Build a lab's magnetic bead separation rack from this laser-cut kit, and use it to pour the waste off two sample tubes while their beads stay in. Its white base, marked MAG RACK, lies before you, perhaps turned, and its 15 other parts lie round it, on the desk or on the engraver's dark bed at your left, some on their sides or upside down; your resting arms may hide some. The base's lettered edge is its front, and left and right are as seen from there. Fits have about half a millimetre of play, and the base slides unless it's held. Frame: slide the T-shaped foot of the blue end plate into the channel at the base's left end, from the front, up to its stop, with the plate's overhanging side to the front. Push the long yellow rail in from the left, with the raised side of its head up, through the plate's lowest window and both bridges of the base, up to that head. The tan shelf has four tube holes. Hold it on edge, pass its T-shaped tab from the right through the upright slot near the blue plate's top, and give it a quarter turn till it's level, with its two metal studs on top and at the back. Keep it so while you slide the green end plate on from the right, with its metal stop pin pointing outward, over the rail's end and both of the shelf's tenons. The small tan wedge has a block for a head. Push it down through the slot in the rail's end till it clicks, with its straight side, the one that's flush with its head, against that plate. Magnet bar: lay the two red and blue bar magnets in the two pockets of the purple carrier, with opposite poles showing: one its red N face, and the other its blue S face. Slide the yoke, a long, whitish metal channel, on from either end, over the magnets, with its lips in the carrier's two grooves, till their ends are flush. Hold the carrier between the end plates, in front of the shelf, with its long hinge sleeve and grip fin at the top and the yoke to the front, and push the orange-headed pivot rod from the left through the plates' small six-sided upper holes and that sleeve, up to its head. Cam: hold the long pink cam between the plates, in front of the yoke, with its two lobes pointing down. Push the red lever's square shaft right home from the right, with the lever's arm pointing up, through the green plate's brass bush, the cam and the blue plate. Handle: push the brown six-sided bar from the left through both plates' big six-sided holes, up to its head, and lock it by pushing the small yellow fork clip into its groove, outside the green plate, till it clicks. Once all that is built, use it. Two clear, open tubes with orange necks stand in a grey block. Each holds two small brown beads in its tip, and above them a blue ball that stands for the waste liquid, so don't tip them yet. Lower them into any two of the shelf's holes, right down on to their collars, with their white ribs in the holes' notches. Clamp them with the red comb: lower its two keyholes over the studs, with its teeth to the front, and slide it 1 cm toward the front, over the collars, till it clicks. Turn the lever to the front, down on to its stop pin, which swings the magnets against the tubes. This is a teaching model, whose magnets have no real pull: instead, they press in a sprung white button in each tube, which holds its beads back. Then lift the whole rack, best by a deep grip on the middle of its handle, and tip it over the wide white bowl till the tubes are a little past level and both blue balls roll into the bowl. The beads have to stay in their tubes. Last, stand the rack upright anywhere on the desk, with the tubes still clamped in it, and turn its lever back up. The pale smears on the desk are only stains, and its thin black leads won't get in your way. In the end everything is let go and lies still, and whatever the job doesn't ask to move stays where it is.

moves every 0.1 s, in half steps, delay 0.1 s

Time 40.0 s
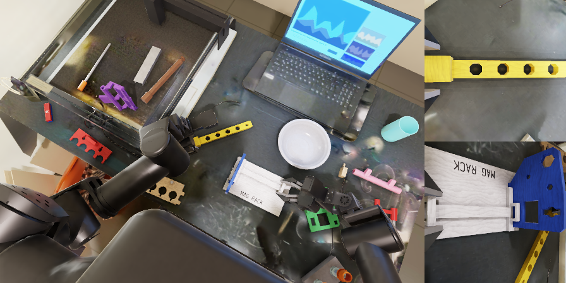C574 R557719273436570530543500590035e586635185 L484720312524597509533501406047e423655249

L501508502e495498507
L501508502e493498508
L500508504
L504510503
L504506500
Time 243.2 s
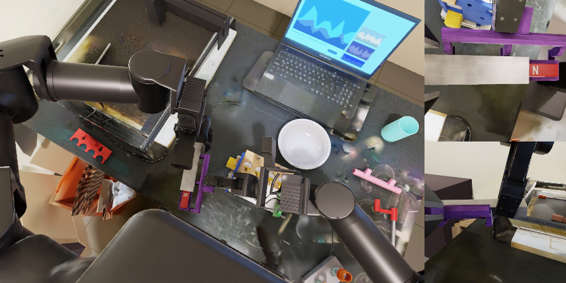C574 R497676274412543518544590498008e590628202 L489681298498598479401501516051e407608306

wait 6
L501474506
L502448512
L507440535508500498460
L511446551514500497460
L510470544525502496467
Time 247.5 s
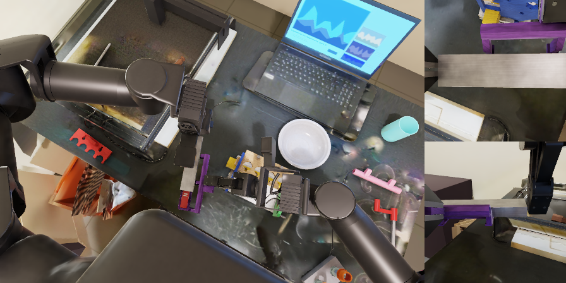C574 R497676274412543518544590498008e590628202 L491681310502600506402501517003e407607306

L495502491
L495502491
L496502488
L497500490
L495500491
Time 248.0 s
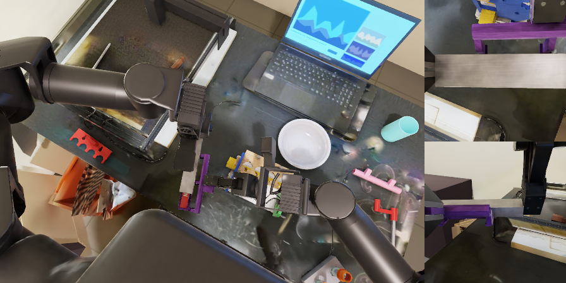C574 R497676274412543518544590498008e590628202 L491681308502600506401501517003e406608306

L496500493
L497502490
L496502488
L496502488
L497502490
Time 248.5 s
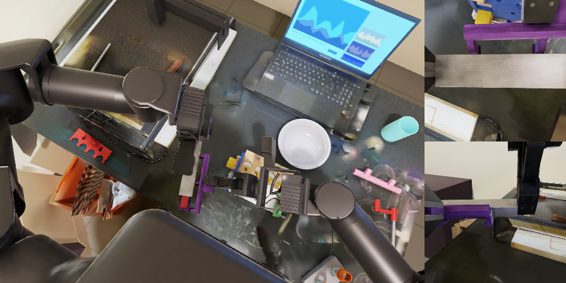C574 R497676274412543518544590498008e590628202 L490681306502600506402501517003e406608305

L496500493
L495500491
L495502491
L496502488
L496502488
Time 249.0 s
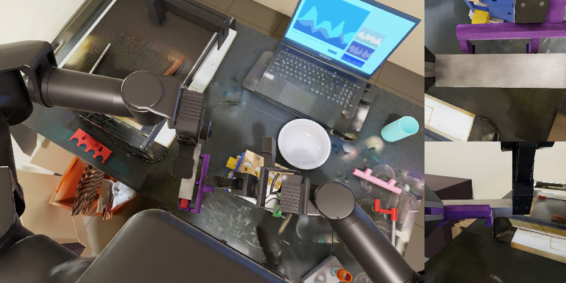C574 R497676274412543518544590498008e590628202 L490681304502600506402501517003e405608305

L497500490
L497500490
L496500493
L495502491
L495502491
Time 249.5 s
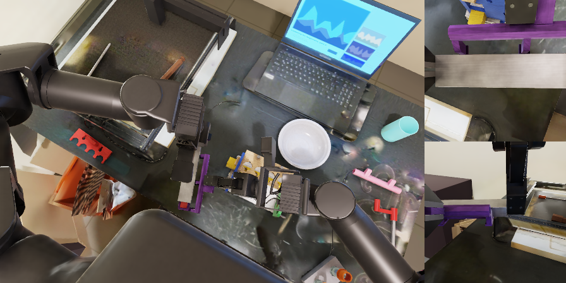C574 R497676274412543518544590498008e590628202 L490681302502600506402501517003e405609305

L496502488
L496502488
L496502488
L496500488
L496500493
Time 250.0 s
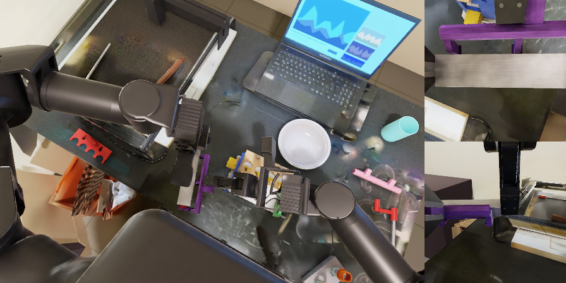C574 R497676274412543518544590498008e590628202 L489681300502600506402501517003e405609304

L496500493
L497502490
L496502488
L496502488
L497500490
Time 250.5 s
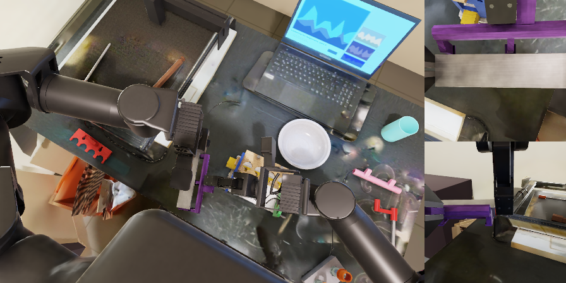C574 R497676274412543518544590498008e590628202 L489682298502600506402501517003e404609304

L497500490
L495500491
L496502493
L497502495
L497502495
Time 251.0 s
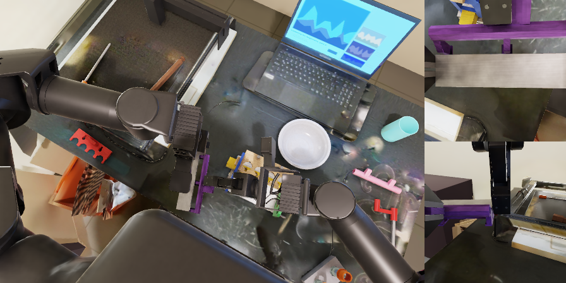C574 R497676274412543518544590498008e590628202 L489682297502600506401501517003e404610304

L497502495
L497502495
L498502496
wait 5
L500500509
L502500521
L505496527
L509484529
R498502496 L512472535
R498502496 L488450538495486491530
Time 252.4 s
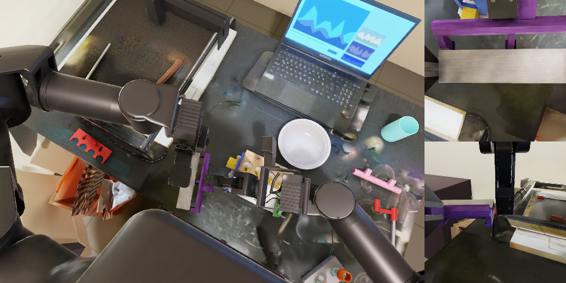C574 R497676275412543518544590498008e590628202 L488681300500600504402500518003e403608304

R498502496 L464434539486474487530
R498502496 L452428546485472485520
R498502496 L452428546485472485505
L451428544486472487500
L451428544486472487500
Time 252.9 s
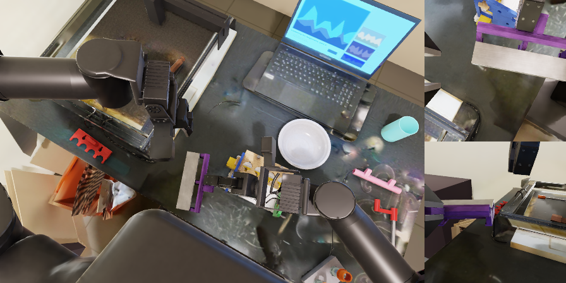C574 R497676275412543518544590498008e590628202 L480668305510599490400510500032e391598300

L471454536495482491500
L491482525503492496500
L503494510
L502494508
L504494507
L504494507
L504494507
L505494509
L505494509
L502496508
L503496505
L503496505
L503496505
L501496506
L501496506
L501496506
L503496505
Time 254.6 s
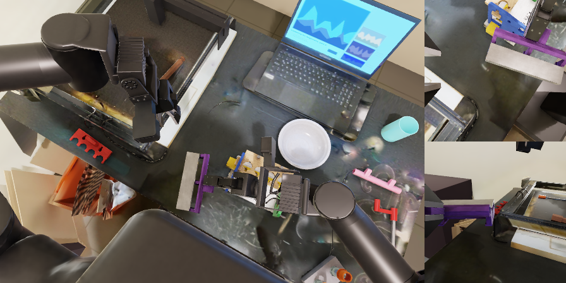C574 R497676274412543518544590498008e590628202 L473659310517597485402515486032e383592296

L502498504
L502498504
L502498504
L502498504
L502498504
L502498504
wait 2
L502500504e500502500
L512500510497492495500e503506501
L522502516492482489500e503510501
L531504524487474484500e504516500
L537504535483466482500e504522500
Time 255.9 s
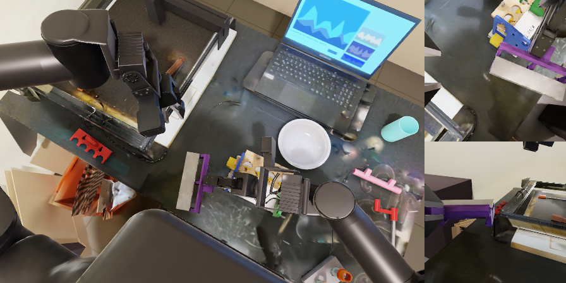C574 R497676274412543518544590498008e590628202 L477658313523596485404519480032e384593296

L539506547481458476500e505528497
L536510563478450475500e502534492
L523516578475442475500e502538490
L511522594474434473500e498542483
L487532607473428476500e495544478
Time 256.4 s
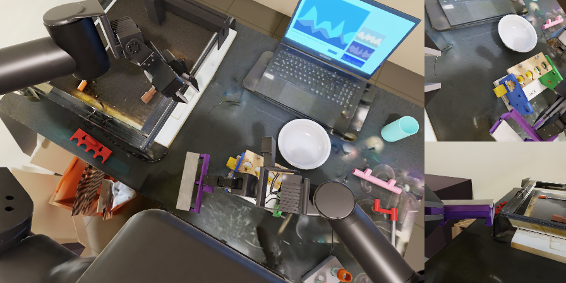C574 R497676274412543518544590498008e590628202 L487658331554583486432533435032e385601294

L459546615474422477500e492544472
L426562616474418480500e488544465
L389578611472416485500e486542460
L354592600470412491500e483538455
L325604580470412495500e479532452
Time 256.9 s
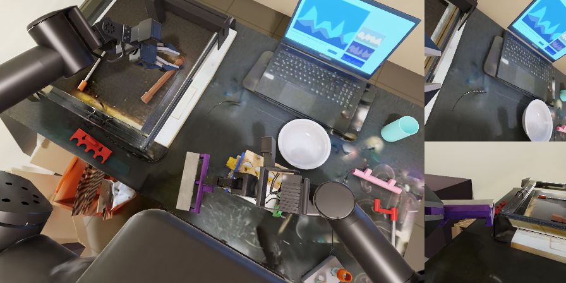C574 R497676274412543518544590498008e590628202 L471670363568571517502522402032e382611286

L300612554470416500500e477526449
L284612524472418506500e476522447
L279606497472422508500e474516446
L286594473475432509500e475508450
L298582456478440509500e477504453
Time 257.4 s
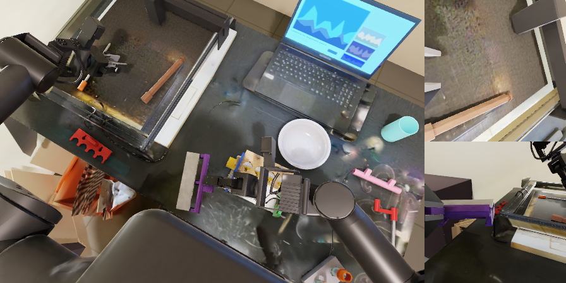C574 R497676274412543518544590498008e590628202 L425693374547578542564503423032e377617275

L324564446481448510500e480500458
L355548445482458509500e484498466
L396532453488470507500e487498475
L439518471493482504500e492498484
L476510485496494502500e497498495
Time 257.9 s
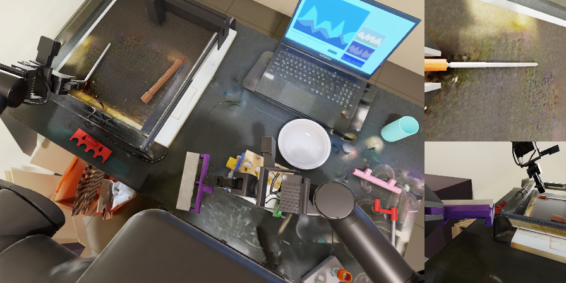C574 R497676274412543518544590498008e590628202 L383707363520587544591500458032e373617266

L495502496
hold
hold
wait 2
L503506501
L504512503
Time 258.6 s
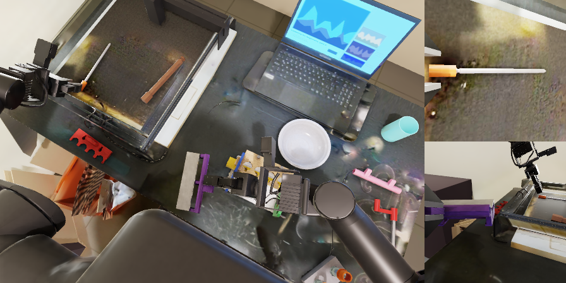C574 R497676274412543518544590498008e590628202 L381708362519588544592500460032e372617265

L504514503
L503508501
L503508501
L504510503
L504512503
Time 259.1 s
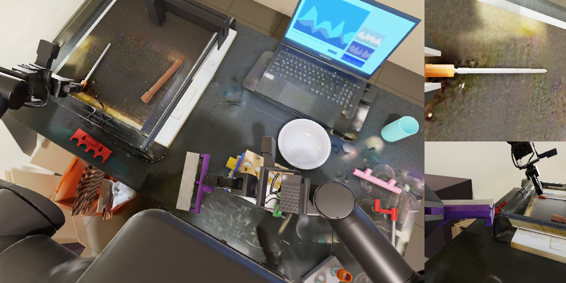C574 R497676274412543518544590498008e590628202 L382710363519588544592501460032e373618266

L504510503
L504510503
L504510503
L504510503
L504510503
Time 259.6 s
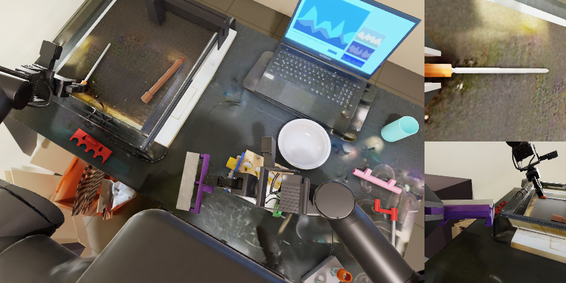C574 R497676274412543518544590498008e590628202 L382712364519588544592501460032e375619268

L504510503
L504508503
L504508503
L504510503
L504508503
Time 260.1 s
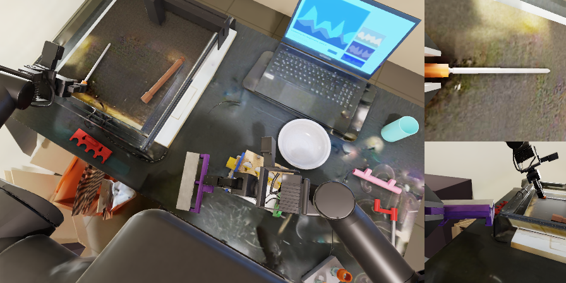C574 R497676274412543518544590498008e590628202 L382714364519588544592501460032e376620269

L503504501499500498467
L502502499499500498467
L502502499500500500479
L502502499500500500484
L501502497500500500484
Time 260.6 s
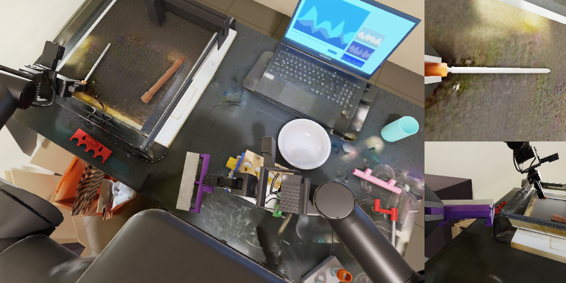C574 R497676274412543518544590498008e590628202 L383715365519588544592500460017e377621269

L501502497500500500484
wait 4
L502472499
L502442499
L496454505
L494486501
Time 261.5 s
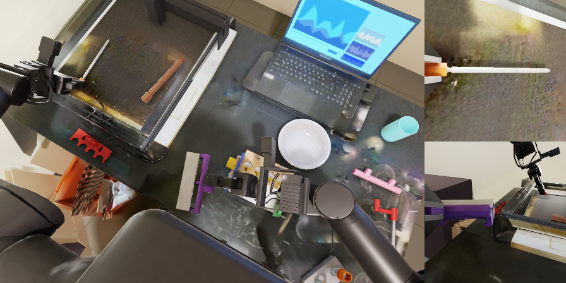C574 R497676274412543518544590498008e590628202 L383708365519588544592500460017e374618268

L497502495
hold
hold
hold
L506496506501504502490e500498504
L520490521508518511490e500492509
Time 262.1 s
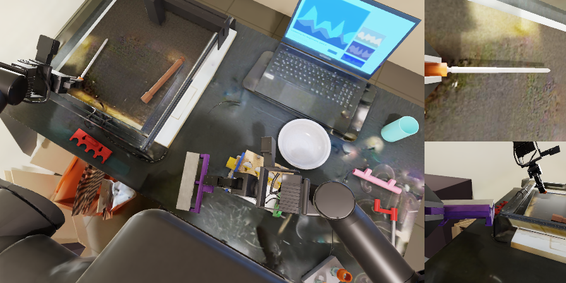C574 R497676274412543518544590498008e590628202 L383707365519588544592500460017e373617268

L548478540517534523490e500486516
L580464553526550532490e501480522
L617454553534564534490e498474526
L649450537537574532490e499468528
L678452507540582529490e499464528
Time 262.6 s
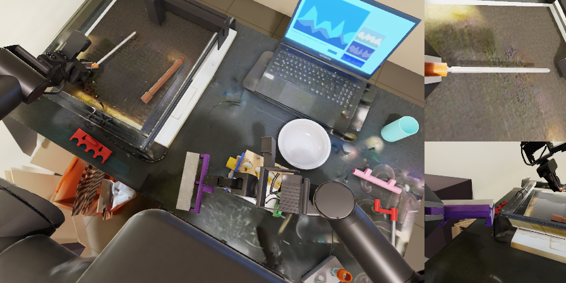C574 R497676274412543518544590498008e590628202 L397701375517582554570529435017e373613272

L697456470540588524490e499462528
L703464426534590518490e498460526
L691470387530588509490e499460523
L667476359522582502490e497460520
L633486345513572500490e497464515
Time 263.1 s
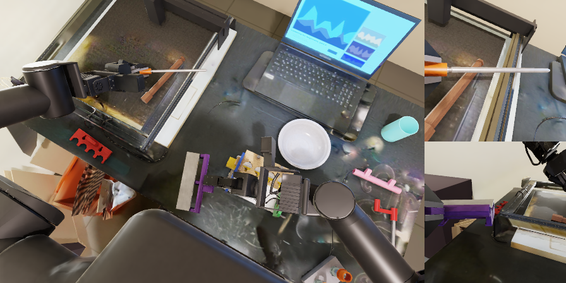C574 R497676274412543518544590498008e590628202 L451689360552566554496565424017e373603279

L597486355510558497490e498468513
L562488383504544495490e498474508
L532494429501526497490e498484505
L511500474502510499490e499494503
L503498494
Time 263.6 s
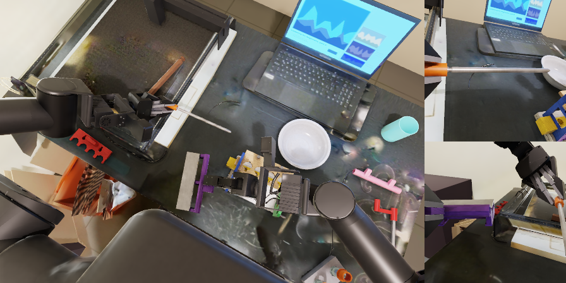C574 R497676274412543518544590498008e590628202 L469686333572561533470570435017e372597281

hold
hold
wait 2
L496540450499500503490e499518489
L494598352e493546465
L493606311e489554454
